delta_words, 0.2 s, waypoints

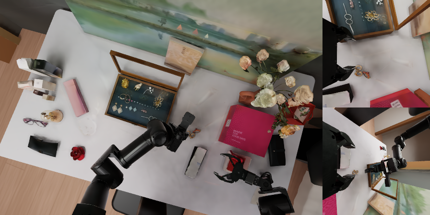R 264 991 -202, -86 39 33, 39 7 92, 85. L 90 1102 -42, 14 97 20, 84 -2 -54, 80. Camera 1171, 0 100 7, 100 0 0

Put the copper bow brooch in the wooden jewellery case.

R right 0 ccw 1 open 1 L right 14 down 1 near 8 ccw 3 tipleft 1 open 1
